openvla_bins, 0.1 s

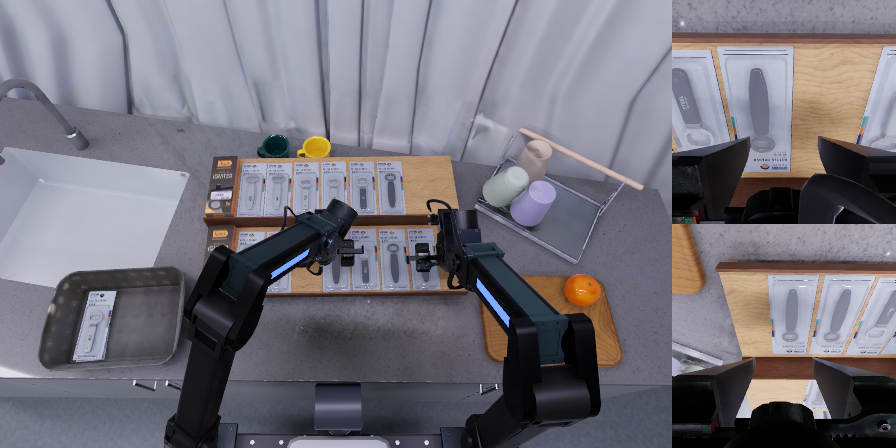R 230 73 948, 0 4 100, -100 3 0, 58. L -25 82 1012, 0 24 97, -100 2 0, 57. Camera 1035, -1 -47 -88

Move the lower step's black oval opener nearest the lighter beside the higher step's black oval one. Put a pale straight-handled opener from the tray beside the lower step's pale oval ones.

118 128 131 129 128 128 172 117 130 127 128 128 128 173
